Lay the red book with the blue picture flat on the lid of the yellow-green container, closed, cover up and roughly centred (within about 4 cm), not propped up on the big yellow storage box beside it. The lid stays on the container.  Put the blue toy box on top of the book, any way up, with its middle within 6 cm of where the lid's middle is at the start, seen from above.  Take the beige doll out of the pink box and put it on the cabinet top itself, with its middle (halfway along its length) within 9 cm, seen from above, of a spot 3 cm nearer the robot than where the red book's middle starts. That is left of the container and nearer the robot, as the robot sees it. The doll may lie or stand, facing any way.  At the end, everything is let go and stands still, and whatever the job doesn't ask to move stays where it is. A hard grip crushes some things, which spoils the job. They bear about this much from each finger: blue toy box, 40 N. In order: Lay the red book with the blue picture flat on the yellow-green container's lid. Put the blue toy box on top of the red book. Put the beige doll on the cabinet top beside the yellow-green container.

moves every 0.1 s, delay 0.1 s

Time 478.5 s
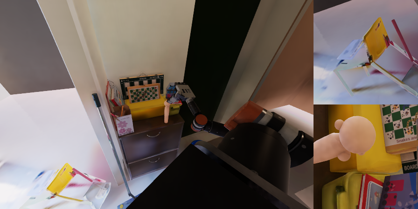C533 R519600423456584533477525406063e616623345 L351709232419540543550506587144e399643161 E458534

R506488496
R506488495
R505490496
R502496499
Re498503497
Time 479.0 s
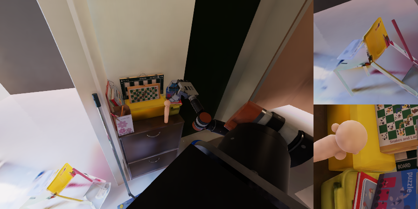C533 R522596421456584533477525406063e618622345 L351709232419540543550506587144e399643161 E458534

hold
hold
hold
hold
R492503496e491505500
R472509486499502501500e470515501
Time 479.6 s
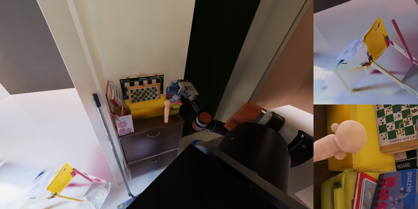C533 R520596421457584533477525406063e612625345 L351709232419540543550506587144e399643161 E458534

R447512471e446523502
R430506455e429523501
R427496444501498500500e424516499
R438487445502497500500e434508498
R461487462e456502498
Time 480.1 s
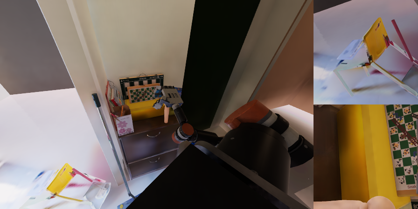C533 R489598398458584534476526407063e587633345 L351709231419540543549506587144e399643161 E458534

R485493484e483500499
R497498497
hold
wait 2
R494503498e498499501
R478513491497497500500e488497503
